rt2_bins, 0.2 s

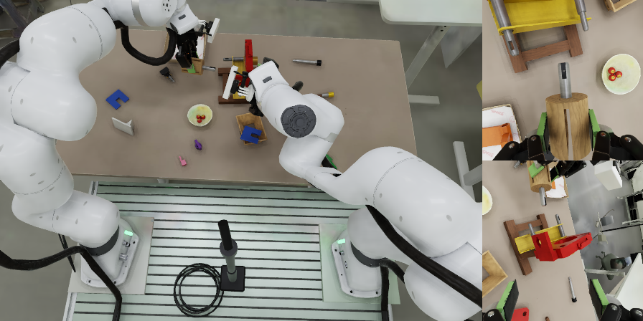R 390 -46 233, 72 23 -65, 69 -24 68, 88. L 520 155 127, -19 -21 -96, -98 11 17, 52. Camera -204 -17 1076, 38 0 -92, 4 -100 1

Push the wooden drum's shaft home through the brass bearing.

0 125 127 129 125 124 127 0 132 110 133 125 117 141 223
